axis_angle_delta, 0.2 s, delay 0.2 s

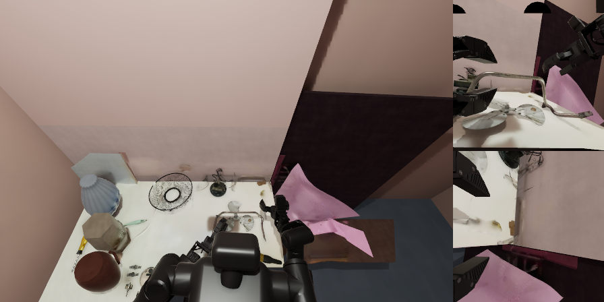R 483 -234 142, 81 12 -57, 15 -99 1, 108. L 331 37 115, 87 -50 -2, -9 -11 -99, 51. Camera -97 23 1256, 65 2 -76, 6 -100 2

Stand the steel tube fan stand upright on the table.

left position: -0.2 -0.8 0.0; rotation: 0.82 -0.46 -0.34 2.8; gripper: 5.0
